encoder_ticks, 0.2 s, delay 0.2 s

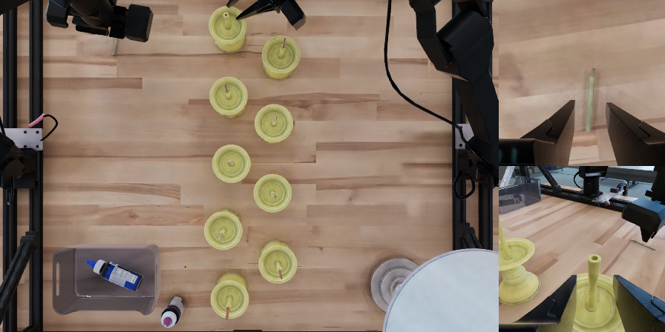R joints -47 146 123 -45 -71 -66, 281 18 116, -56 78 -29, 81 58 -1, 25. L joints 56 112 74 -56 2 -24, 265 275 30, -10 3 -99, -17 -98 -1, 21. Camera -7 -5 852, 0 0 -100, 0 -100 0
1513,3714,3449,1535,1236,1293,25,2688,3326,2885,1406,2076,1775,21

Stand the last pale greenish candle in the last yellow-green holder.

1523,3722,3459,1543,1240,1309,21,2686,3334,2874,1424,2076,1779,19
